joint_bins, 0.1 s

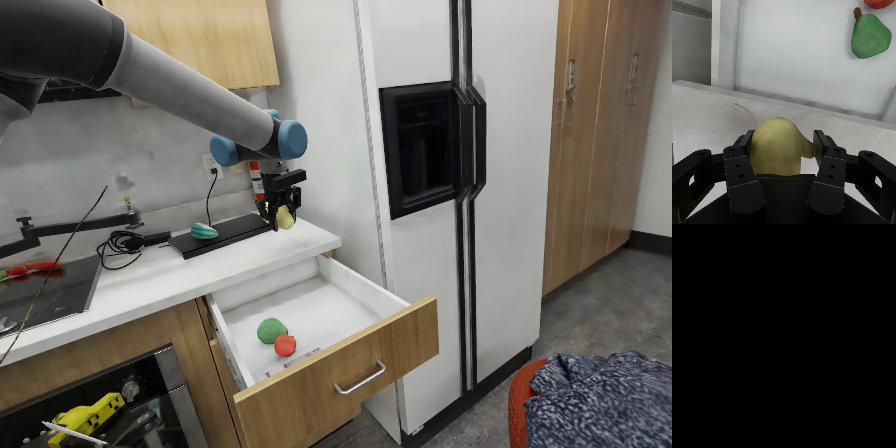R joints -168 -54 82 -124 -83 105, 672 313 107, 8 15 -99, -100 5 -7, 50. Camera 190 -455 378, 63 71 -32, 71 -69 -13

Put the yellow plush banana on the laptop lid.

135 133 119 129 128 138 32
